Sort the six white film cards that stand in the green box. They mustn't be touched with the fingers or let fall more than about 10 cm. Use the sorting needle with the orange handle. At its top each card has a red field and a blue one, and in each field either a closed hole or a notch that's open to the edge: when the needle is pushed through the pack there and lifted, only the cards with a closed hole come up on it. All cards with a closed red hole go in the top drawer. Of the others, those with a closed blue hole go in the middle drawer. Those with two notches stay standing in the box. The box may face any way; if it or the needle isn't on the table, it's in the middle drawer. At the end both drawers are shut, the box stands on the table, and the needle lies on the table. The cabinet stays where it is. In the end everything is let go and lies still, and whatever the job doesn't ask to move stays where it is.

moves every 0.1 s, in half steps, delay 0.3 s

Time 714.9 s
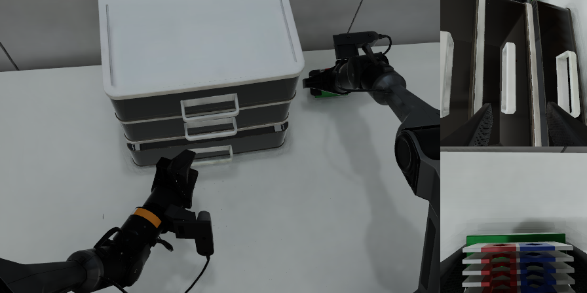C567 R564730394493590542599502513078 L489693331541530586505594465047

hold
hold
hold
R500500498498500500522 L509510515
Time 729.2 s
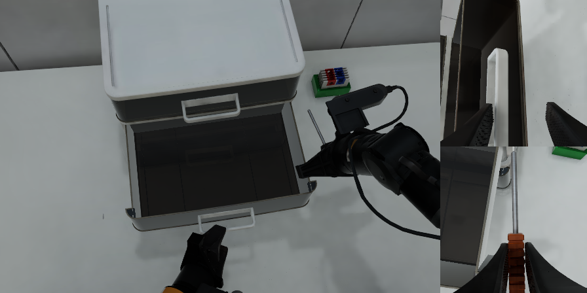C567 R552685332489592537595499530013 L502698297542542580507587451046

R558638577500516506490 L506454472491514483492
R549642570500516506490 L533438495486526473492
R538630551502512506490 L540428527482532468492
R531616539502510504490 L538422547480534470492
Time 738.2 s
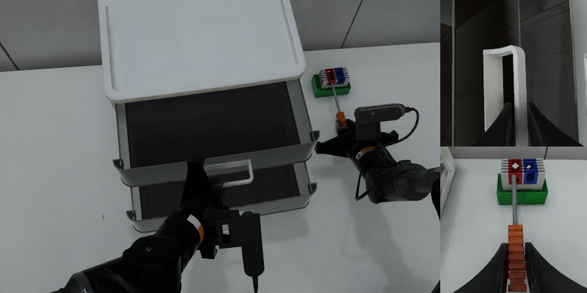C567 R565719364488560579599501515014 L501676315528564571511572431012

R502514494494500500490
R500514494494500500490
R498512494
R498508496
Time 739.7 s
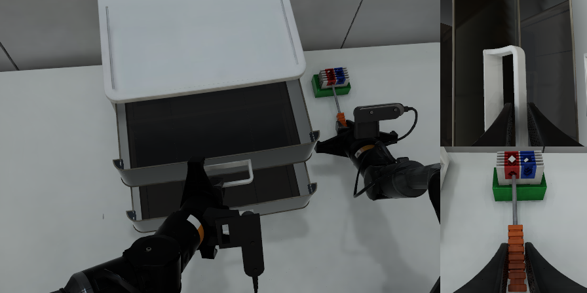C567 R566722364489563577599500513014 L501676315528564571511572431012

R497498516
R497498518
R497500518
R496500520
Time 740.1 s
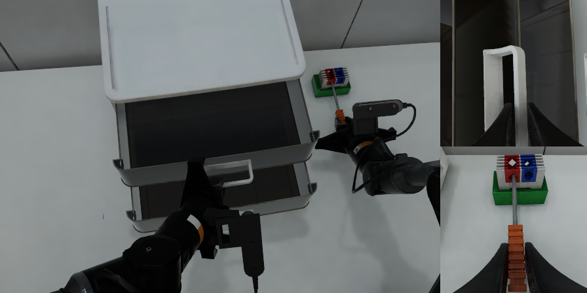C567 R566722366489563577599501513014 L501676315528564571511572431012

R496500520
R498498522
R498498522
R496498522
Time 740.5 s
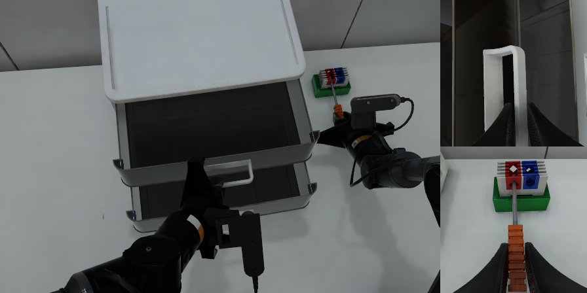C567 R565722369489563577599501513014 L501676315528564571511572431012

R496498524
R498498524
R498498526
R498498526
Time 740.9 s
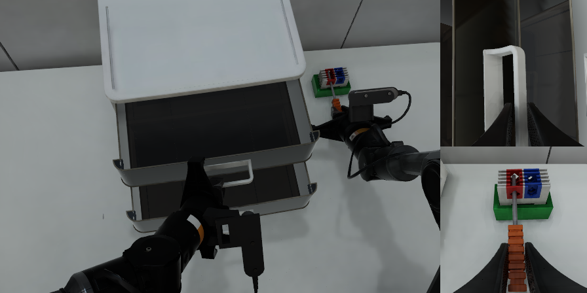C567 R564722373489563577599501513014 L501676315528564571511572431012

R496498526
R499498518
R501498508
hold
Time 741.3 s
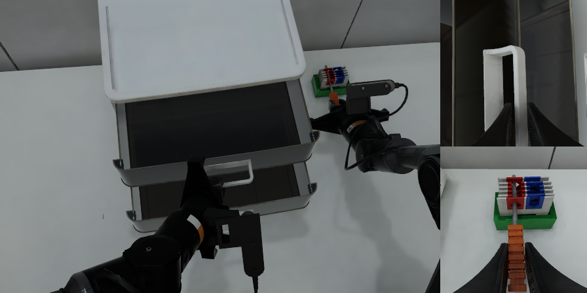C567 R563722377489563577599501514014 L501676315528564571511572431012

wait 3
R504484502
R506470502
R506444502
R506422504
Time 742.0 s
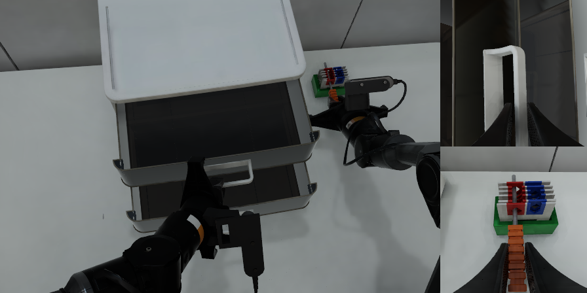C567 R563722378489563577599501514014 L501676315528564571511572431012

R504404504506500502490
R502396504510500503490
R502408502510500503490
R502422502510500501490
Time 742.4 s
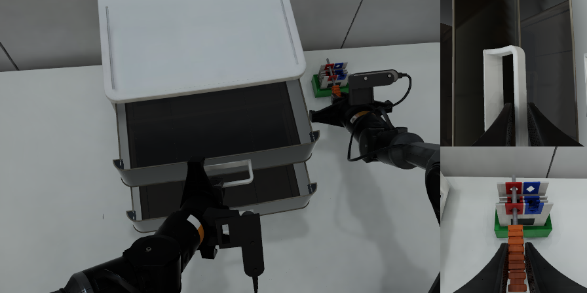C567 R564713378489564576599501514014 L501676315528564571511572431012

R502450502508502501490
R502470502
R502482502
R500484502
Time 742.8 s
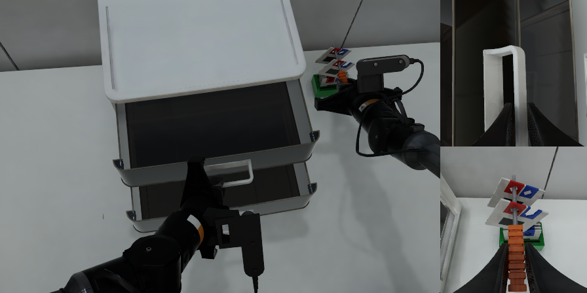C567 R564701378488561579599501514014 L501676315528564571511572431012

R498484502
R498488502
R498492500
R498496500
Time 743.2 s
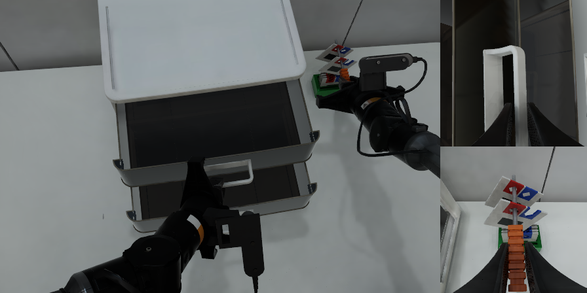C567 R564700378489560579599501513014 L501676315528564571511572431012

hold
hold
hold
hold
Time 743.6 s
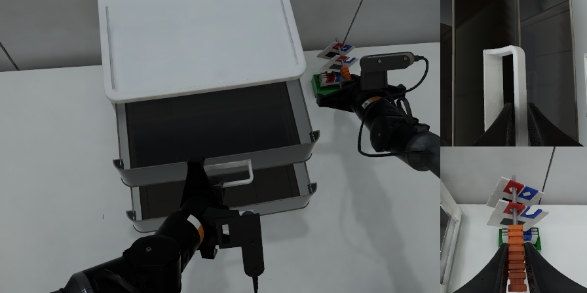C567 R564699378489559580599501513013 L501676315528564571511572431012

R497478492502498504490
R493456483501498508490
R487428465501498512490
R482414450499498514490
R479408436497498514490
R478408428495496516490
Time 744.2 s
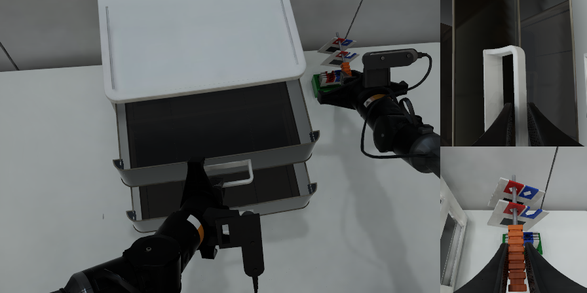C567 R563691377486556582599504514013 L501676315528564571511572431012

R476412420493498515490
R476416418493500515490
R477418416493502515490
R479416416493502513490
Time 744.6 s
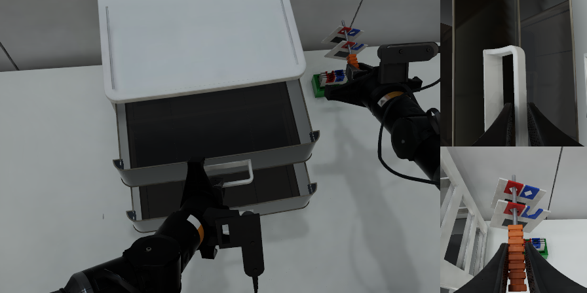C567 R560672367480553582598512516013 L501676315528564571511572431012

R477414416495500514490
R475414414495500516490
R465422413495498518490
R455430412495494518490
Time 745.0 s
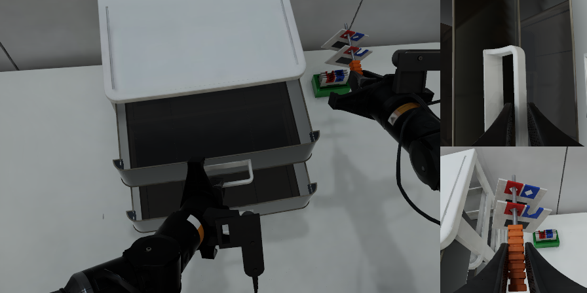C567 R556657353475553581597521515013 L501676315528564571511572431012

R435452415493488517490
R420472417491482517490
R408494422489478517490
R403506428489476517490
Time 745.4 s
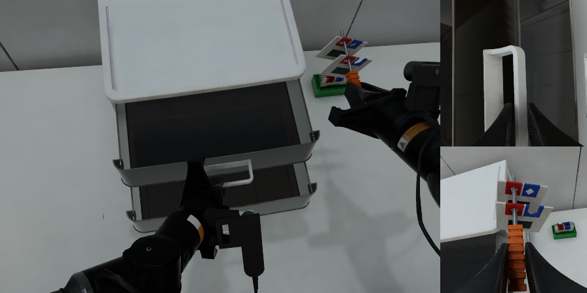C567 R547644338466550579593532520013 L501676315528564571511572431012

R416526441487480511490
R432544452484484505490
R458566473478490496490
R475580488475496492490
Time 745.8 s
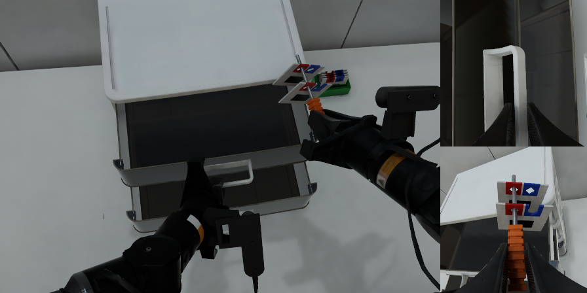C567 R531642325450550571585543531014 L501676315528564571511572431012

R488588497471498488490
R494592500469500485490
R503570488477500488490
R510550475483500491490
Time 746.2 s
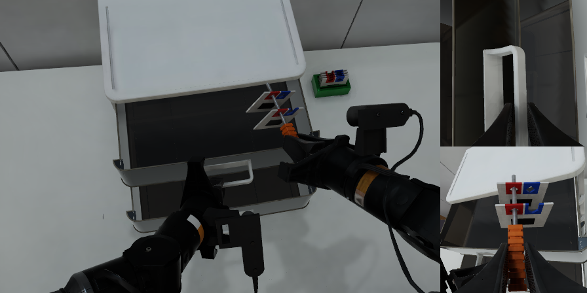C567 R526651321447558562584546530014 L501676315528564571511572431012

R517530465489500491490
R519516457492502495490
R520510455494502496490
R522510456496502496490
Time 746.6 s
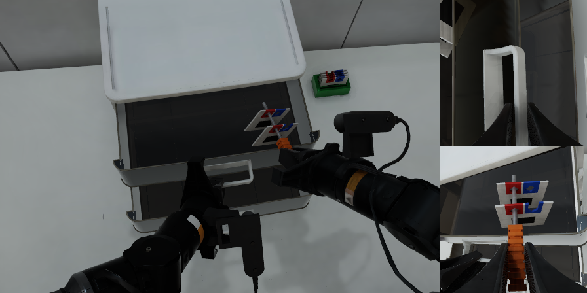C567 R526658319449565556585545525014 L501676315528564571511572431012

R521510458496502494490
R523510458496502494490
R523510460498502494490
R523510460498502494490
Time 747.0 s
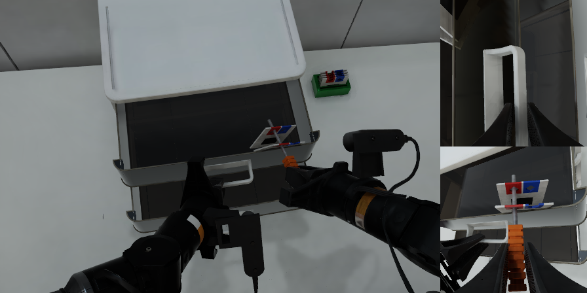C567 R528657311448565555585546525014 L501676315528564571511572431012

R523510462498504494490
R525510464498504494490
R520510480498504494490
R515512493498504494490
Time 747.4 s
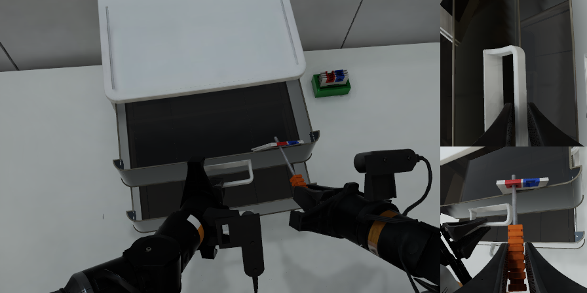C567 R531656303447565554585547526014 L501676315528564571511572431012

R510514501499504492490
R508514503501504492490
R508512505500504494490
R508512505500504494490
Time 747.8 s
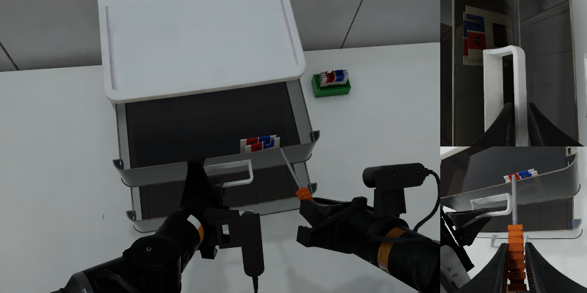C567 R532656300447566554585547525014 L501676315528564571511572431012

R506512502500502494490
R506508502
R502504502
hold
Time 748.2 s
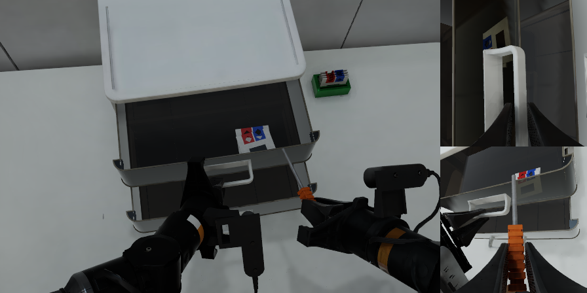C567 R533657300449566555586546524014 L501676315528564571511572431012

hold
R515494519506502500490 L496500526
R529486538514506501490 L492500552
R557492569524512496490 L489496581
R577498586533518495490 L486496601
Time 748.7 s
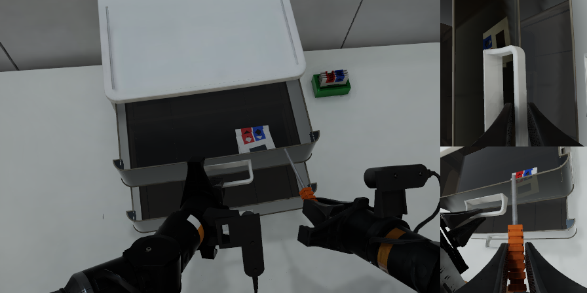C567 R534657301451567556587544524014 L501677315528564571511572431012

R581530597529518486490 L485496607
R574558598526516482490 L485496607
R559586593518510481490 L487496589
R547606592512506481490 L488498571
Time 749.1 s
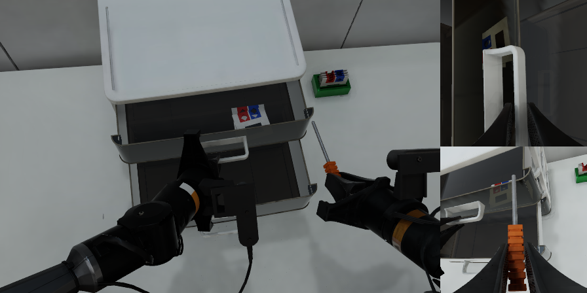C567 R547659314461560570591536520014 L499676330528565571511571431012

R545618588507504483490 L490498551
R547618586507502485490 L491496541
R551618584507502487490 L494498526
R554616583509504489490 L495498514
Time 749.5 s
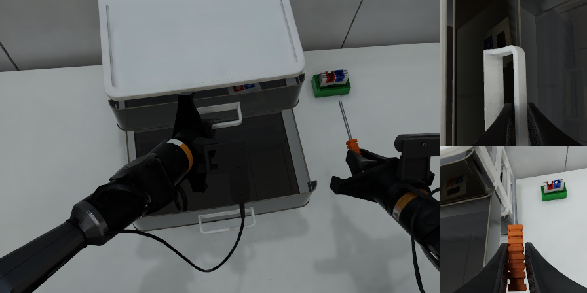C567 R557677329474560575596522516014 L497676343529565571511571431012

R547616584513502489490 L498498506
R543614588517504487490 L498498504
R538600581519506487490 L498498506
R534588571521506486490 L498498506
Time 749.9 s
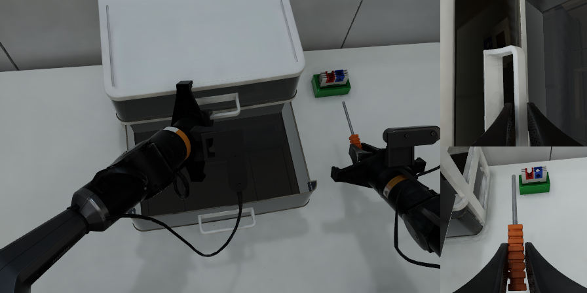C567 R565700341480563575598513516014 L497676346529565570511571430012

R532564555519508487490 L498498504502498502516
R528544546519508489490 L498498504502498502516
R521516536515506493490 L496494504502498500509
R516500525510506497490 L496478504504498498500
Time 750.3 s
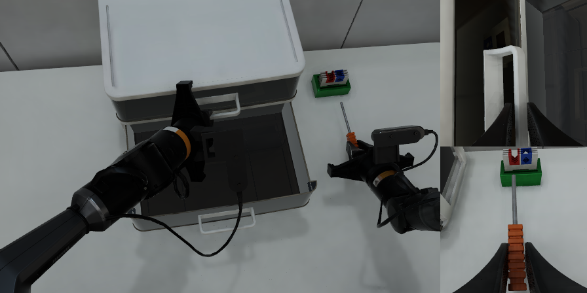C567 R570719350484561578599504517014 L497677346529565570510570430018

R513492519508506499490 L498476504506498496500
R511492517508506501490 L498476504504498496500
R509492515506504500490 L494468498504498496500
R509492515506504500490 L493458489504500496500
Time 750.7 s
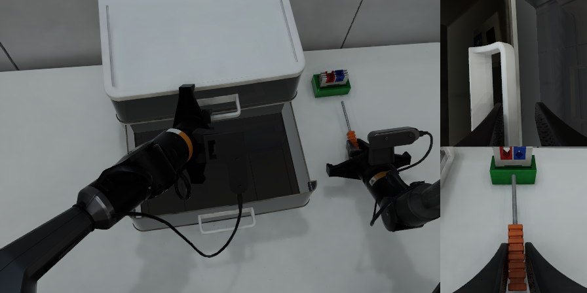C567 R571722353487558580599501516014 L497679346527567569509570429027

R507492513504504500490 L490444475504502494500
R505496508 L487436463504502494500
R504498504 L501452440503516484519
L514472423502528474519
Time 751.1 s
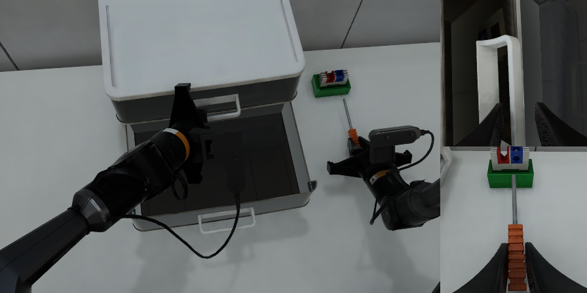C567 R572721354488557582599501515014 L495675344526566570510570430027

L536494403507536462510
L549502396516536453500
L551500390524526454500
L552490400525522458500
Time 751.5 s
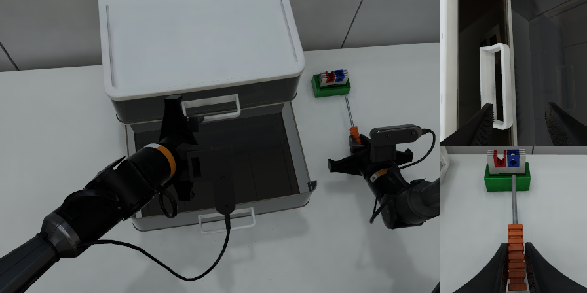C567 R572721355488556582599500514014 L495672331541564565508569428046

L536484429522508470500
L524494428524498480500
L513510417523492486500
L493534411524484500500
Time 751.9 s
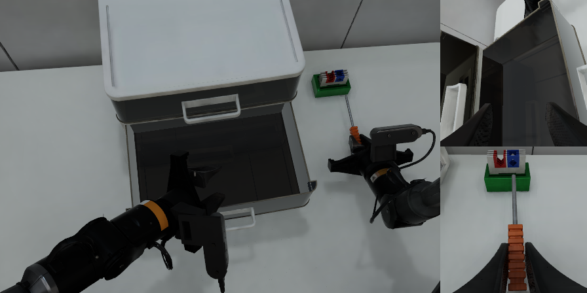C567 R572721355488556582599500514014 L504676312563548561511572432046

L477550416523476512500
L455556436520470524500
L439560455518466532500
L442546471516472529500
